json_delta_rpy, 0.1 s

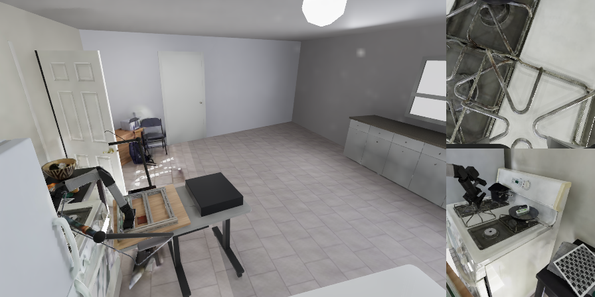R 379 186 98, 41 30 -86, 33 -93 -17, 73. Camera -344 1457 1047, -23 -90 -38, -97 25 0

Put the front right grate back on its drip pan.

{"arm": {"position": {"x": 0.1, "y": 0.0, "z": -3.1}, "rotation": {"roll": 0.0, "pitch": 0.6, "yaw": 0.0}}}
